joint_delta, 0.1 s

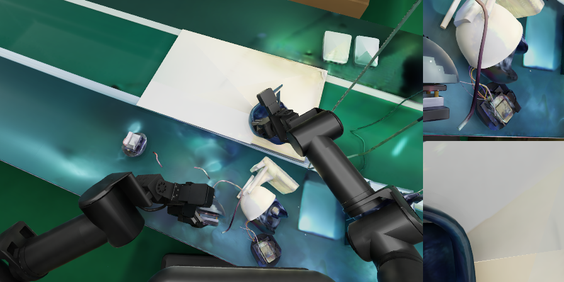R joints -41 -22 46 -67 -28 50 16, 591 -130 82, 45 35 -82, 62 -78 1, 8. L joints -15 48 -48 -136 0 49 -57, 263 36 186, -9 -63 -77, -99 13 1, 65. Camera 167 22 892, 40 2 -92, 4 -100 0

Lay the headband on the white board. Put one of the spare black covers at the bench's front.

R499510508535509469509492 L410428397540457477437459
